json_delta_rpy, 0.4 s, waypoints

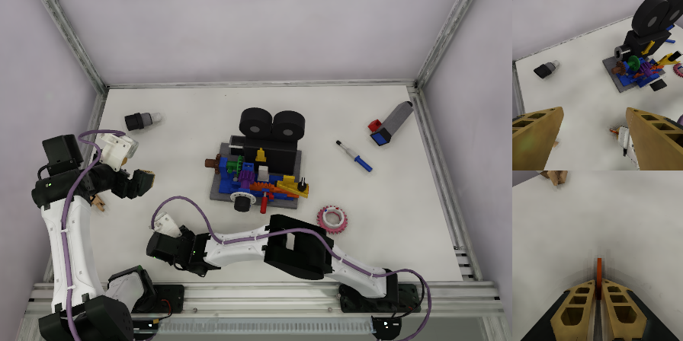R 164 258 13, 52 49 -70, 68 -73 -1, 4. L 264 301 243, 63 -38 -67, -52 -85 0, 80. Camera -159 -4 966, 49 2 -87, 0 -100 -2

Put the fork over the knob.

{"right": {"position": {"x": -1.5, "y": -8.0, "z": 16.5}, "rotation": {"roll": -2.5, "pitch": 0.5, "yaw": 0.0}, "grip": 0.00}, "left": {"position": {"x": 0.1, "y": 0.0, "z": 0.2}, "rotation": {"roll": 0.0, "pitch": -0.1, "yaw": 0.0}}}
